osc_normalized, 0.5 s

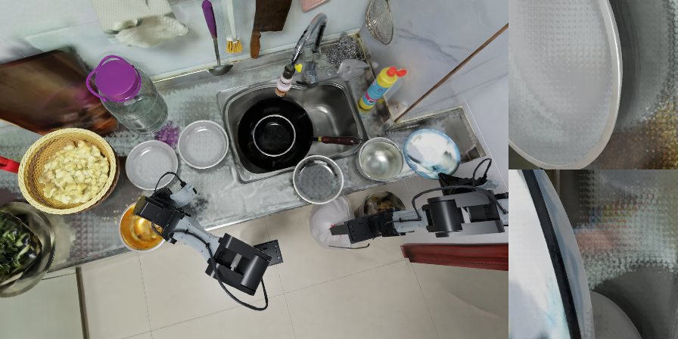R 100 -451 130, 80 2 -60, -60 -4 -80, 6. L 284 462 93, 64 20 -74, -70 -25 -68, 25. Camera 56 207 1085, 23 -6 -97, -25 -97 0

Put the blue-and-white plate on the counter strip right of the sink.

[0.106, -0.167, -0.267, 0.020, 0.009, 0.011, 0.99, -0.001, -0.002, 0.004, 0.000, 0.000, 0.000, 0.47]
